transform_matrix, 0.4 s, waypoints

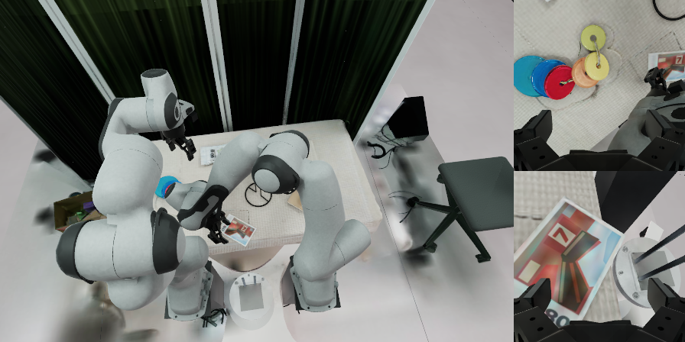R 171 97 42, -27 -56 -78, -96 9 26, 85. L 385 235 347, -16 -1 -99, -60 -80 10, 85. Camera -199 -13 1188, 50 -3 -86, -6 -100 0
right matrix: 0.079 -0.960 -0.267 0.171 -0.823 0.088 -0.561 0.097 0.562 0.264 -0.784 0.042; gripper: 0.085
left matrix: 0.787 -0.596 -0.160 0.385 -0.605 -0.796 -0.010 0.235 -0.122 0.105 -0.987 0.347; gripper: 0.085

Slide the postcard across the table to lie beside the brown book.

right matrix: 0.083 -0.961 -0.266 0.171 -0.825 0.083 -0.559 0.094 0.559 0.265 -0.786 0.026
left matrix: 0.797 -0.583 -0.159 0.384 -0.592 -0.806 -0.012 0.233 -0.121 0.104 -0.987 0.347; gripper: 0.060
